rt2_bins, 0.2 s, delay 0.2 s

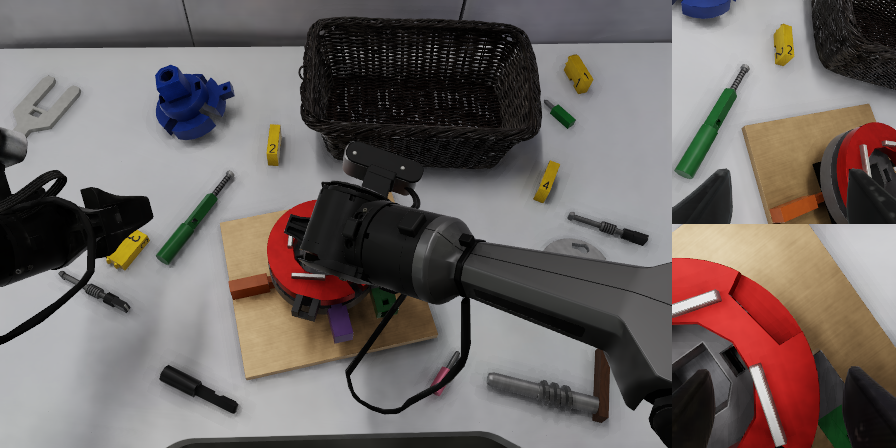R 296 -28 98, 38 -11 -92, -36 -93 -4, 57. L 296 205 184, 62 -48 -62, -12 -84 53, 48. Camera -9 9 698, 50 -1 -87, -1 -100 1

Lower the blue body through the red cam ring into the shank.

0 128 125 136 129 128 126 109 145 133 125 133 126 139 130
